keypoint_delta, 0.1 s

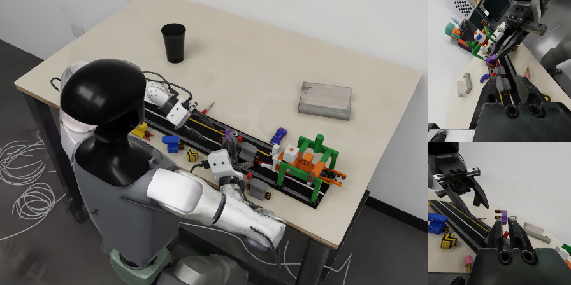R 35 810 754, -1 -24 97, 93 -37 -9, 8. L -18 808 787, 80 51 -33, -60 63 -48, 32. Camera 923, 0 73 68, 100 0 0

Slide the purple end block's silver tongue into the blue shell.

R500500500508497499492504500 L501507504512473482509479507
